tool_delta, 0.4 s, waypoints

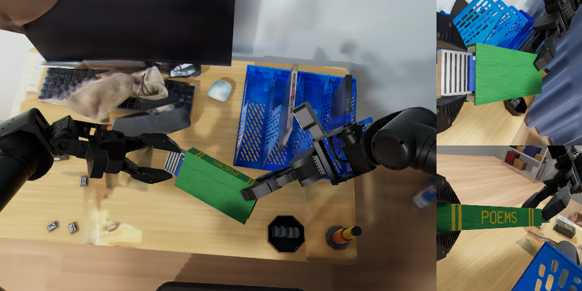R 71 854 197, -80 55 -24, 36 76 54, 34. L -107 877 273, 89 45 -2, -34 64 -68, 64. Camera 1071, 0 94 34, 100 0 0

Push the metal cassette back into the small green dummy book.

R500500500500500500466 L502498501500500500512
